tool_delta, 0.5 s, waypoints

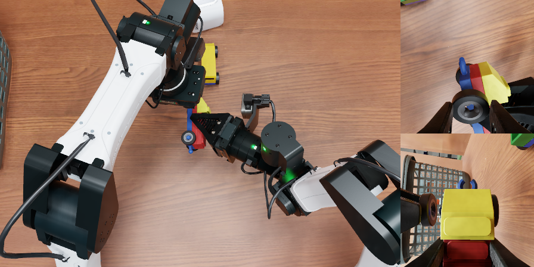R 9 802 304, -84 18 51, 22 98 0, 31. L -13 759 333, 23 97 4, 95 -21 -22, 27. Camera 916, 2 94 33, 100 -2 0

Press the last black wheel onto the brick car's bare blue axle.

R500500500500500500469 L498497517500495499497
